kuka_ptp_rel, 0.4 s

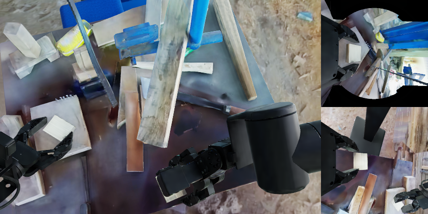R joints -74 -45 98 -138 -40 60 26, 243 -15 78, -12 35 -93, 95 31 0, 68. L joints 21 33 9 -105 18 15 -35, 429 292 44, 73 -51 -46, -57 -82 0, 85. Camera 166 35 817, 36 -3 -93, -10 -100 0

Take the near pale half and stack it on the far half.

R: GRIP(48.4)
L: PTP_REL {A1 12.89, A2 1.75, A3 8.91, A4 -10.48, A5 3.07, A6 -0.48, A7 -3.60}
L: GRIP(85.6)
